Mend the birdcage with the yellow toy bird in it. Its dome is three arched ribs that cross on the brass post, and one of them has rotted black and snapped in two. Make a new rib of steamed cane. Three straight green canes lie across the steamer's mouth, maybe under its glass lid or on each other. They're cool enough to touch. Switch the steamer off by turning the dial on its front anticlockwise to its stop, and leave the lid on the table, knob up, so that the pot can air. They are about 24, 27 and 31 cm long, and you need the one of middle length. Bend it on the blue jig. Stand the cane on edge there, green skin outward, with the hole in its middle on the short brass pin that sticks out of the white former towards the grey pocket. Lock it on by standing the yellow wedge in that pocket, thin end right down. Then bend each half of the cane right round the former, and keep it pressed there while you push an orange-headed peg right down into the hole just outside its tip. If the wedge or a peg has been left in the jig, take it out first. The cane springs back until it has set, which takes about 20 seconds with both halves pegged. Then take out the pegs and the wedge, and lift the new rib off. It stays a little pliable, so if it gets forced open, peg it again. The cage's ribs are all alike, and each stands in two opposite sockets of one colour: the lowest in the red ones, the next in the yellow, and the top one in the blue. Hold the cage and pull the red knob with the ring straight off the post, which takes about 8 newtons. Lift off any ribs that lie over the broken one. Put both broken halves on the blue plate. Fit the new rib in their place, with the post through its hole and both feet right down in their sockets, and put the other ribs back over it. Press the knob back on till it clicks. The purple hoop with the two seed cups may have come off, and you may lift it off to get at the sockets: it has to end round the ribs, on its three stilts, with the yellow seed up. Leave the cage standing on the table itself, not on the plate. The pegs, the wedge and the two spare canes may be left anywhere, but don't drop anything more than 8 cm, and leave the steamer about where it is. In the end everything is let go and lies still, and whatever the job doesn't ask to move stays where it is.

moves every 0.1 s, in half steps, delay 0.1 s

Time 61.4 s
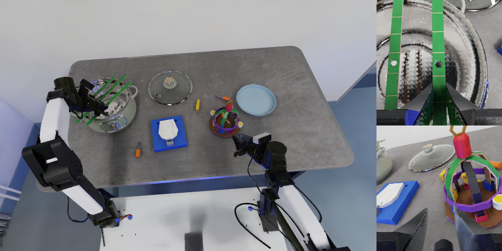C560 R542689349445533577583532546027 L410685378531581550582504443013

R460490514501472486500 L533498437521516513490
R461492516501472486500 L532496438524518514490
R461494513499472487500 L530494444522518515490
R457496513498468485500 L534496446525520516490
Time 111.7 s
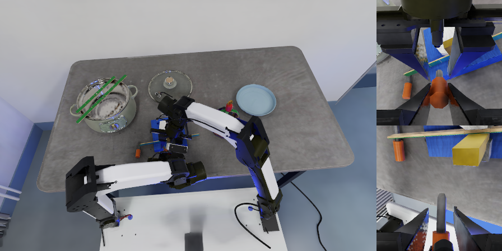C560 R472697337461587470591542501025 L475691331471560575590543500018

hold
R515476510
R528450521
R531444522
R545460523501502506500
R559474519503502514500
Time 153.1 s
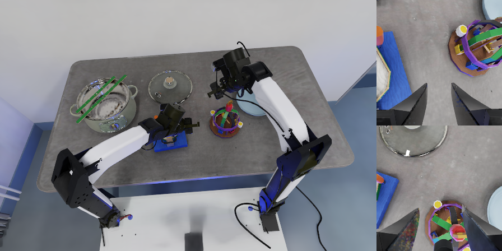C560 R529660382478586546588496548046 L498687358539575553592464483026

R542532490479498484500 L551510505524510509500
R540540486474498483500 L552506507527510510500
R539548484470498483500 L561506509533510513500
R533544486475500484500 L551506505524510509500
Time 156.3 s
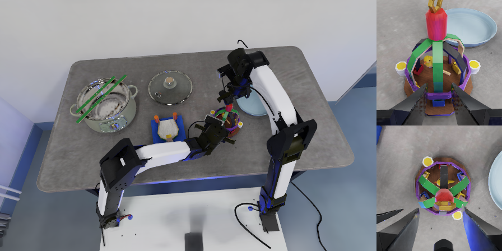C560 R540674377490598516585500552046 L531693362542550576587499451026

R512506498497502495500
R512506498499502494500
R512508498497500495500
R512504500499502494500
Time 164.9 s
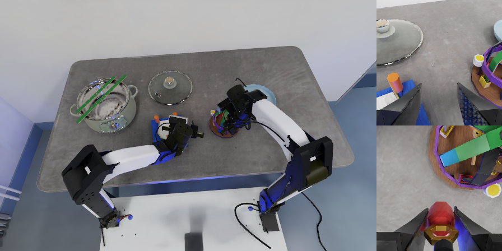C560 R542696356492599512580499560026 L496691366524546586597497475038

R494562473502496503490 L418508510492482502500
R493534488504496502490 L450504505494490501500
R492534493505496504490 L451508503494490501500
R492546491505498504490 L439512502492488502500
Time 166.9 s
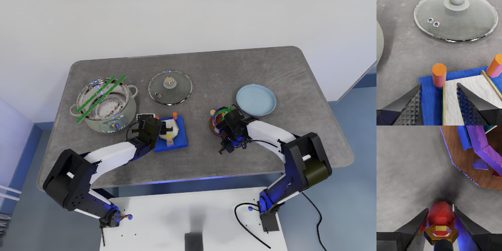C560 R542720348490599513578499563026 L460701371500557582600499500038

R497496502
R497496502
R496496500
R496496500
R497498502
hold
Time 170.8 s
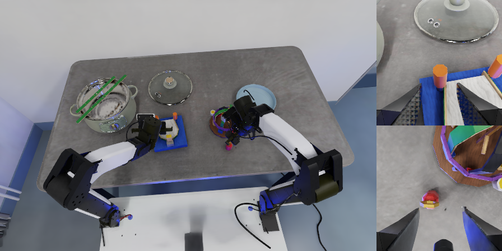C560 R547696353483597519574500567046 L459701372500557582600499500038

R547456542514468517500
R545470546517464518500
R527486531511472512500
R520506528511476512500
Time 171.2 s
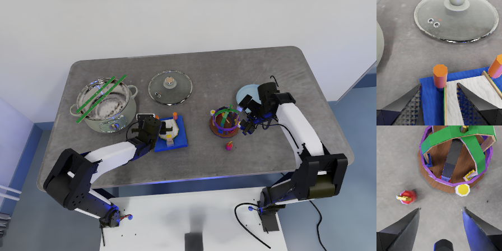C560 R556690361471593524562500578046 L459701372500557582600499500038

R519522526510478513500
R524528530510480513500
R513518523509484508500
R503518517507488508500
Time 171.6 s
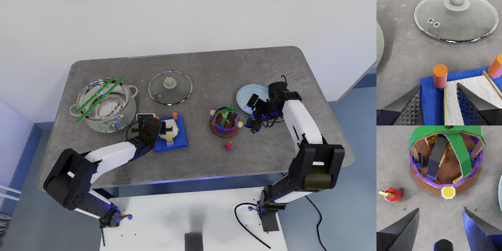C560 R560694366462589524553500585046 L459701372500557582600499500038

R497520511505492504500
R498520508503494505500
R498516508502496503500
R498514508
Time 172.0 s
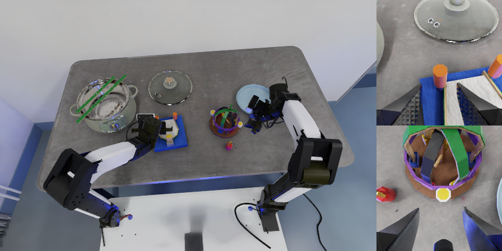C560 R560697367460588525550499586046 L459701372500557582600499500038

R497516506502496503500
R496516505
R496512505
R498506504
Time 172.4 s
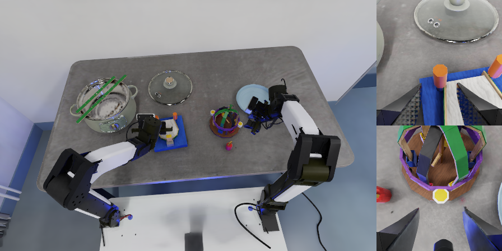C560 R560700368459588525549498587046 L459701372500557582600499500038

R497502502
hold
hold
hold
hold
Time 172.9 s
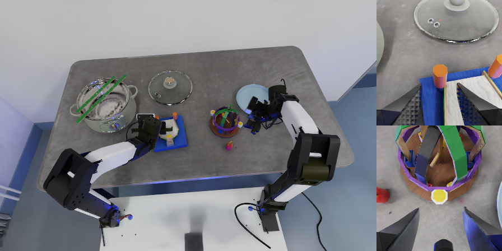C560 R560700369459588525549498587046 L459701372500557582600499500038

hold
hold
hold
hold
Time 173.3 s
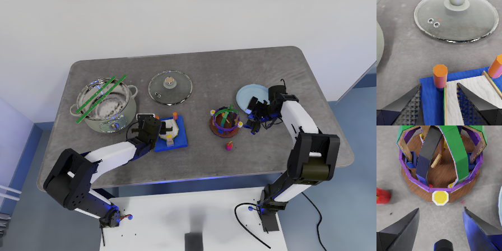C560 R560700369458587525549499587046 L459701372500557582600499500038

R491518505501500502492
R480534509501498502492
R476544514
R475542517
R486526512
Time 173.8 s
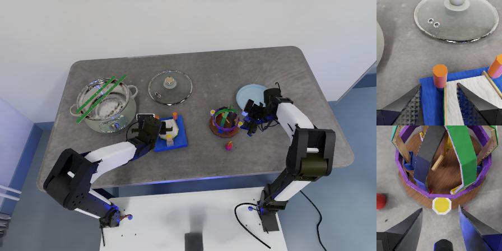C560 R556708370456587524547499588038 L459701372500557582600499500038

R497510506
R502500503501504497462
R503502501499502498462
R503500501499502498477
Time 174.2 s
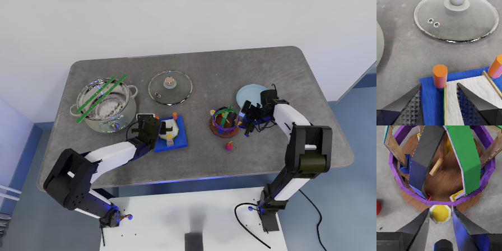C560 R555709371456586525548499588021 L459701372500557582600499500038

R502500499499502498480
R502502499499502498479
R502502499499502498479
R502486499
R502474499
R504462500
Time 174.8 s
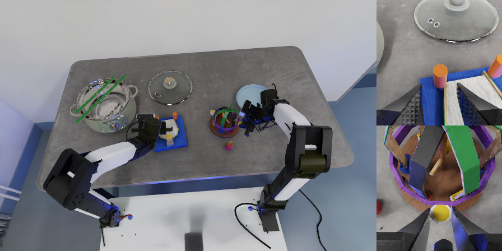C560 R555707371457587525548499588021 L459701372500557582600499500038

R506462499
R504464495
R501464495
R501460495
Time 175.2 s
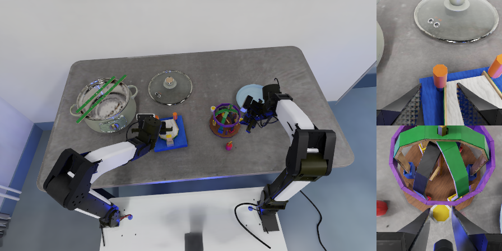C560 R555700371457587525548499588021 L459701372500557582600499500038

R502456496
R501438495
R501422495
R503412494
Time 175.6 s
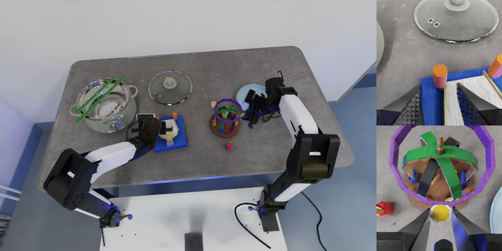C560 R555689372457586526548498588021 L459701372500557582600499500038

R506412490497502499490
R532434484496510498490
R557458479496516498490
R560474480495518499490
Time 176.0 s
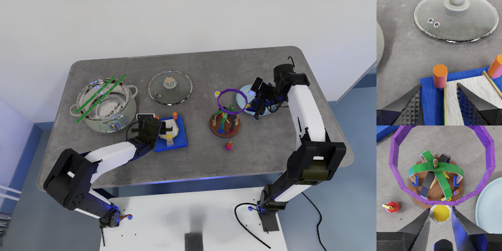C560 R561675371459587528553498585021 L459701372500557582600499500038

R557500479497516499490
R558524476500516500490
R560536475500518500490
R554538478502516499490
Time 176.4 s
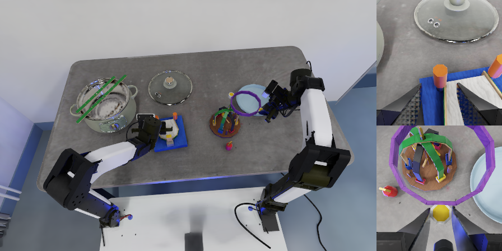C560 R573679366462588530563500578021 L459701372500557582600499500038

R551540476504516500490
R549544472504516500490
R534526483504510500490
R529528481503510498490
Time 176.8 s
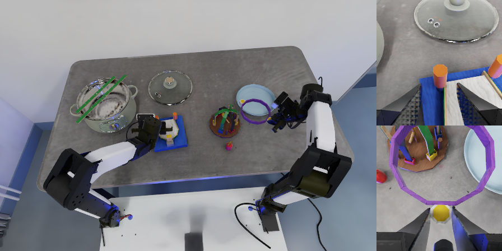C560 R582687361466588534571500571021 L459701372500557582600499500038

R531538473504512500490
R539550467502516499490
R528532480502510499490
R521536484503508498490
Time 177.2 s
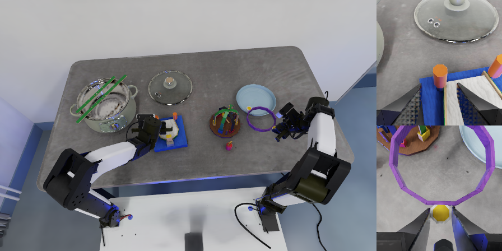C560 R587696355469588536576501564021 L459701372500557582600499500038

R519550480503508498490
R523562475502510499490
R517538486503508498490
R513536490504506500490
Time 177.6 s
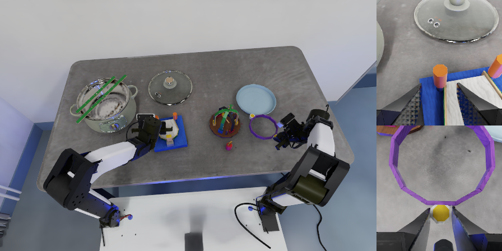C560 R590705351470588538580501560021 L459701372500557582600499500038

R511538491504504500490
R510540490502504499490
R509532495
R507524496503502498490
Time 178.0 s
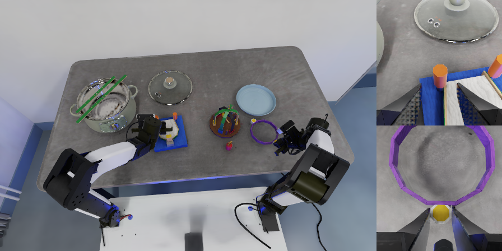C560 R592713349472587539582500558021 L459701372500557582600499500038

R504520500
R501516502
R501514502
R501514502
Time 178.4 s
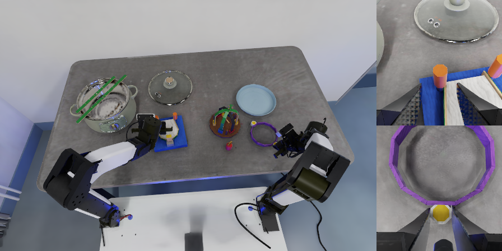C560 R593717348473587540582499557021 L459701372500557582600499500038

R501514502
R501514502
R500510500
R498504501
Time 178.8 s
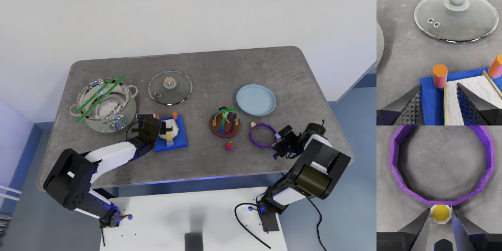C560 R593720348473587541582499557021 L459701372500557582600499500038

hold
hold
hold
R500500500500502500521
R502500499500502500521
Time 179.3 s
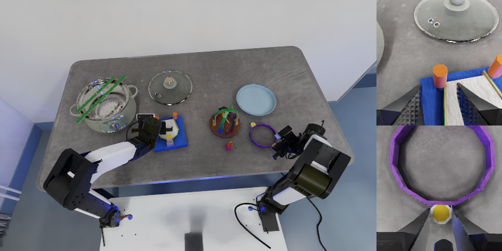C560 R593720348473587541582499557024 L459701372500557582600499500038

R503468489498504501506
R504434479498508501491
R478436490496520500494
R446458503492528502500
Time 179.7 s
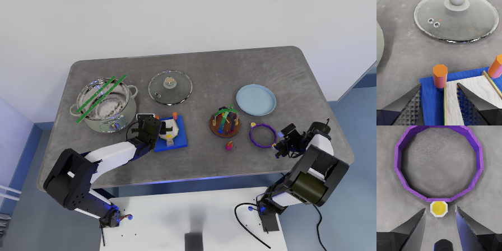C560 R593711347476587543585497553031 L459701372500557582600499500038

R453478506492526502500
R459478512492532502500
R451476519491536500500
R459478517496532500500
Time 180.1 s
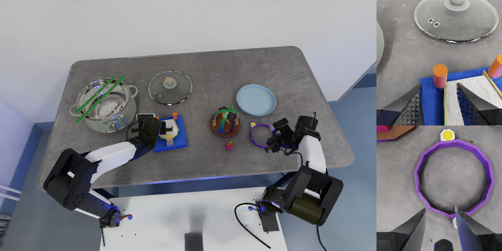C560 R581706349481589542592501540031 L459701372500557582600499500038

R463476519496536500500
R456472523495538499500
R463476519496532498500
R463476516495536499500
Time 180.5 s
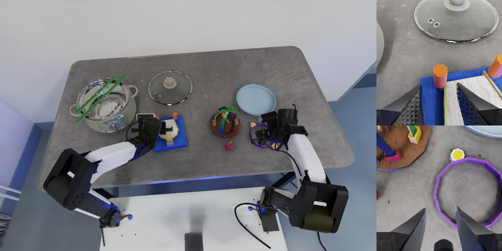C560 R573702353487590542597502526031 L459701372500557582600499500038

R455474519495540499500
R463476519497534499500
R464476518496536498500
R456472520495538499500
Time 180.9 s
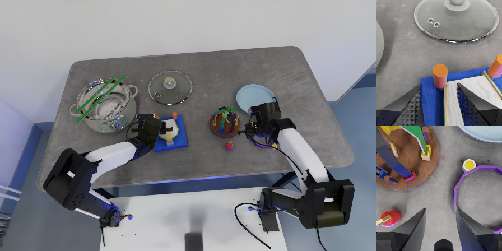C560 R563698356495591541600502506031 L459701372500557582600499500038

R464476518496532498500
R466478517496536498500
R458474519495538496500
R465476515498532497500
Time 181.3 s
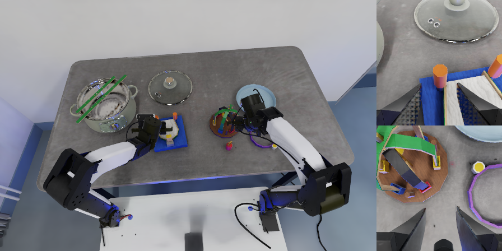C560 R552693360502593538599503488031 L459701372500557582600499500038

R467476514498534497500
R462474517495536496500
R464476518497532495500
R476482514497530495500
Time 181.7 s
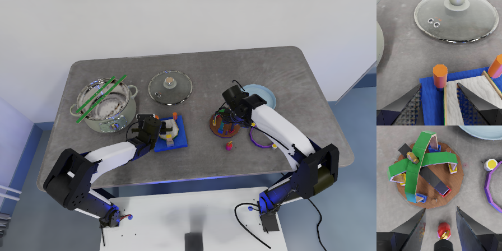C560 R543689363507594535596503473031 L459701372500557582600499500038

R481482511499526494500
R484484512499522494500
R489486509499520494500
R493490508501518493500
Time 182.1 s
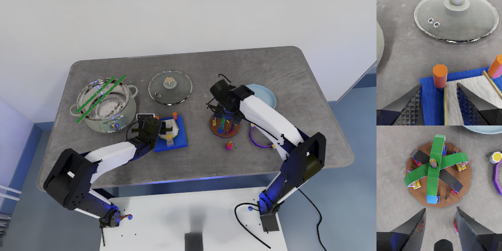C560 R537685366512595530592502460031 L459701372500557582600499500038

R497492506501514493500
R502498508501510495500
R503504510501510495500
R502508512503510494500
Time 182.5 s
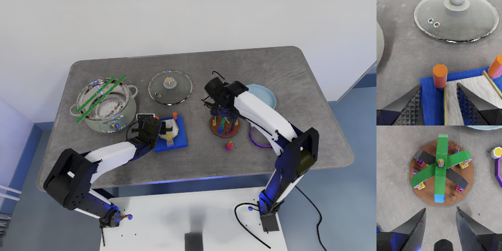C560 R535685367513595529589501455031 L459701372500557582600499500038

R502508512502508492500
R506504510503506494500
R508500507503504494500
R510498506503504494500
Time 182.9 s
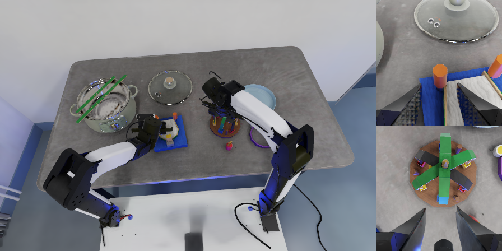C560 R534687367514595528588501452031 L459701372500557582600499500038

R510498506503504494500
R510498506503504494500
R509498504503502494500
R511498503503502494500
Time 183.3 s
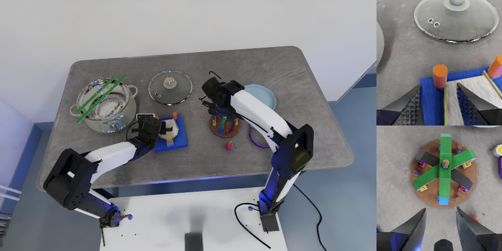C560 R534687368514595528588501452031 L459701372500557582600499500038

R511498503503502494500
R510496506503502494500
R510496506503502494500
R510496506503502494500
R511498503503502494500
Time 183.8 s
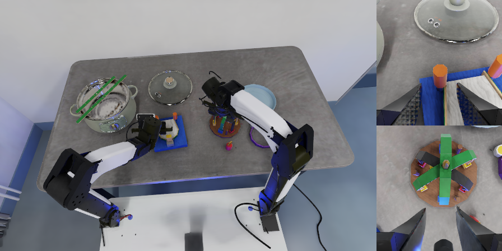C560 R533686368514595528588501452031 L459701372500557582600499500038

R511498503503502494500
R511498503503502494500
R510498506503502494500
R510498506503502494500
R509498504
R506498503
